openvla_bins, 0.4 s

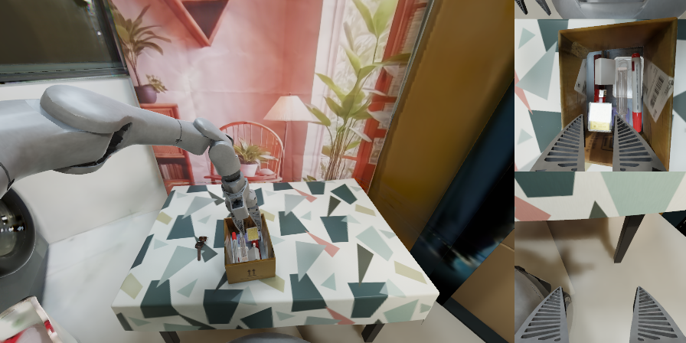R 396 603 614, 2 45 89, 100 -1 -2, 119. L -21 208 753, 23 81 55, -96 27 1, 50. Base. Camera 661, -1 -85 -53

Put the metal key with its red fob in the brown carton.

128 128 128 128 128 128 253 127 127 129 128 127 128 107 128 128 128
